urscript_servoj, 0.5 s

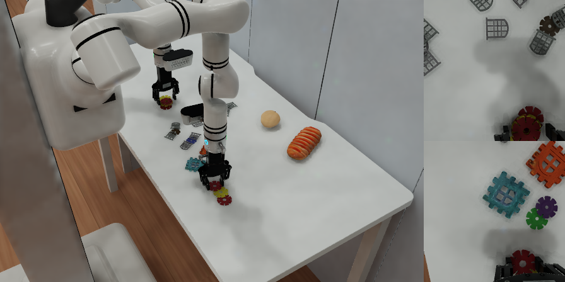R joints 98 98 -41 84 -45 8 -24, 266 -162 13, 0 0 -100, 98 -17 0, 37. L joints -52 -80 157 68 95 54 -130, 328 259 24, 0 0 -100, -100 0 0, 56. Camera -185 -890 909, 39 65 -65, 86 -52 0
servoj([1.7052, 1.7080, -0.7106, 1.4702, -0.7928, 0.1327, -0.4170]) # right
rq_move(101) # right
servoj([-0.9075, -1.4020, 2.7483, 1.1886, 1.6603, 0.9449, -2.2624]) # left
rq_move(24) # left

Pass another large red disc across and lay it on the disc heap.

servoj([1.5324, 1.4268, -0.4412, 1.4634, -0.7824, 0.3717, -0.6232]) # right
rq_move(130) # right
servoj([-0.8211, -1.2319, 2.6248, 1.3133, 1.4771, 0.9471, -2.0780]) # left
rq_move(21) # left
